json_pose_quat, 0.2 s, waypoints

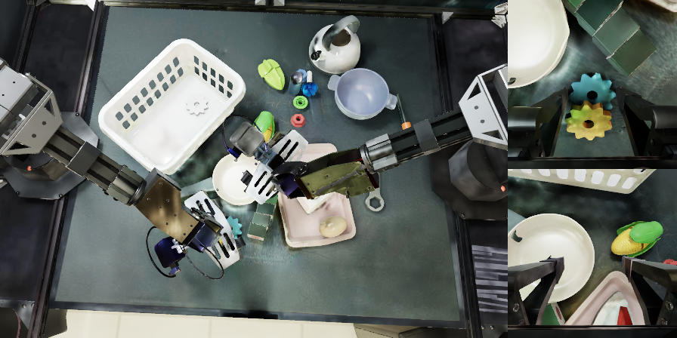R -6 8 61, 45 39 -81, 80 -57 17, 64. L -145 62 16, 14 -22 -97, -84 -55 0, 52. Camera -285 5 848, 31 1 -95, 5 -100 0
{"right": {"position": [-0.006, 0.008, 0.061], "rotation": [0.064, -0.833, -0.458, -0.304], "gripper": 0.064}, "left": {"position": [-0.145, 0.062, 0.016], "rotation": [0.064, 0.872, -0.472, 0.114], "gripper": 0.052}}

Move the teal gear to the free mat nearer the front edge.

{"left": {"rotation": [0.063, 0.872, -0.472, 0.114], "gripper": 0.012}}
